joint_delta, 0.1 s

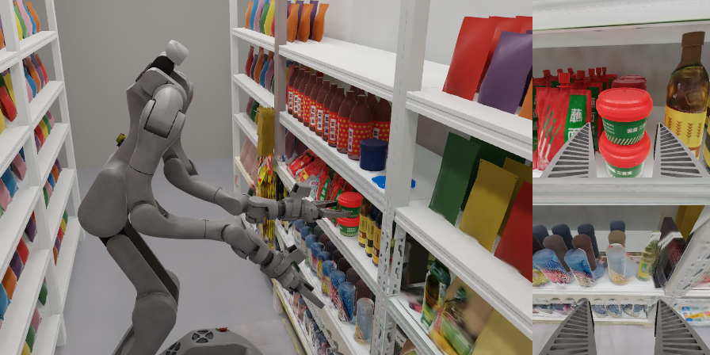R joints -76 -3 -6 -106 -2 -35 2, 469 -167 -122, 70 11 -71, 16 -99 0, 95. L joints 60 -12 31 -83 9 -4 47, 597 48 107, 95 26 -15, 27 -96 -1, 93. Base. Camera 153 -1653 864, 9 93 -34, 100 -10 0

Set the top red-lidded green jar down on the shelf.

R500500500500500502500501 L481506500512488501502501 B500500500
